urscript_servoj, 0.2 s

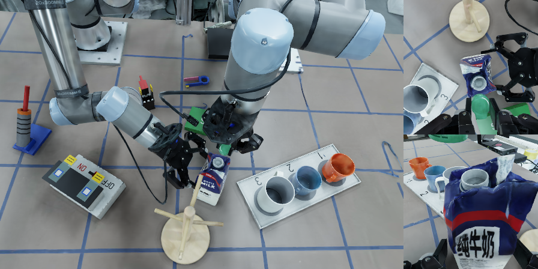R joints 101 -51 108 -187 -48 -39, 613 68 103, 34 75 -58, 91 -41 0, 88. L joints -103 -111 -79 -78 90 22, 600 104 244, 1 0 -100, -56 -83 0, 27. Camera 881 -1 772, -51 8 -86, 2 100 8
servoj([1.7714, -0.8976, 1.8766, -3.2586, -0.8414, -0.6726]) # right
rq_move(0) # right
servoj([-1.7904, -1.9425, -1.3839, -1.3595, 1.5763, 0.3801]) # left
rq_move(176) # left

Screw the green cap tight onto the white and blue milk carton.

servoj([1.7773, -0.8871, 1.8681, -3.2644, -0.8452, -0.6665]) # right
rq_move(255) # left
